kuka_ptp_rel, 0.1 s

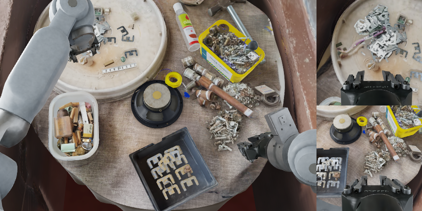R joints 10 15 -78 134 109 -30 47, 347 -207 135, 40 15 -91, 34 -94 -1, 30. L joints 12 -67 22 -59 -124 41 -79, 663 192 86, 25 8 -97, 34 -94 0, 46. Camera 98 35 1024, 38 -4 -92, -10 -99 0

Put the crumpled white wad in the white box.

R: GRIP(30.5)
L: PTP_REL {A1 -0.41, A2 0.27, A3 1.17, A4 0.21, A5 -0.52, A6 -0.38, A7 0.47}
L: GRIP(45.8)
